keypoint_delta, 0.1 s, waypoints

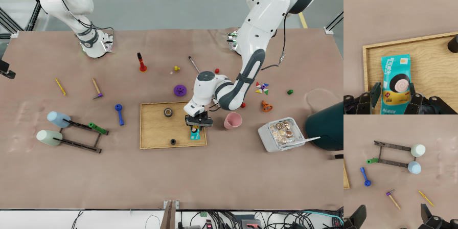R -556 432 293, -1 100 8, -100 -1 5, 85. L 121 896 240, -3 92 -39, -100 1 10, 47. Camera 933, -2 94 34, 100 2 0

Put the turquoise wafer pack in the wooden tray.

R500500500 L496509495503498494495499496
